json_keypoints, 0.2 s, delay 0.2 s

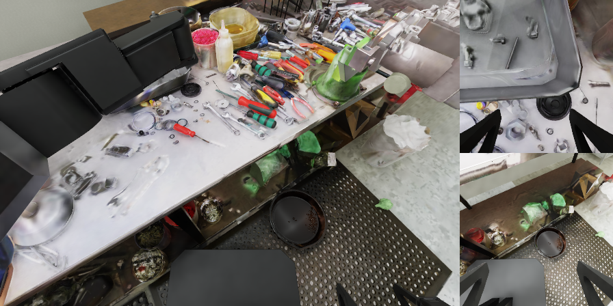R 180 -224 74, 77 -1 -64, -1 -100 0, 99. L 736 187 93, 37 19 -91, 49 -87 1, 76. Base. Camera 216 25 504, 49 -1 -87, 0 -100 1
{"right": {"points": [88.1, -223.2, 151.0, 181.0, -164.5, 74.3, 179.9, -283.7, 74.5]}, "left": {"points": [692.1, 164.1, 202.3, 759.8, 145.2, 93.7, 712.3, 229.0, 92.2]}, "base": [0.0, 0.0, 0.000]}

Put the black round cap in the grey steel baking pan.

{"right": {"points": [88.1, -223.2, 150.9, 181.1, -164.5, 74.3, 179.9, -283.7, 74.3]}, "left": {"points": [693.1, 124.8, 159.7, 763.4, 102.8, 51.6, 712.6, 193.7, 50.3]}, "base": [0.0, 0.0, -0.007]}
